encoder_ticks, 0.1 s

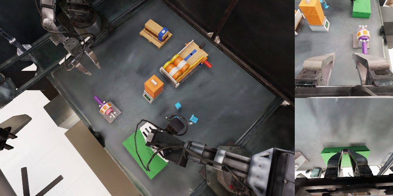R joints 27 5 34 1 49 120, -147 -182 48, -1 1 -100, -8 -100 -1, 12. L joints -52 -22 54 60 47 -97, -136 194 146, 7 -74 -67, -100 -9 -1, 36. Camera -187 -190 793, 19 22 -96, 74 -67 -1
2350,2099,2435,2058,2611,3415,12,1453,1803,2663,2736,2578,943,36

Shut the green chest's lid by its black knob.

2349,2101,2433,2057,2614,3417,0,1453,1803,2663,2736,2578,943,36
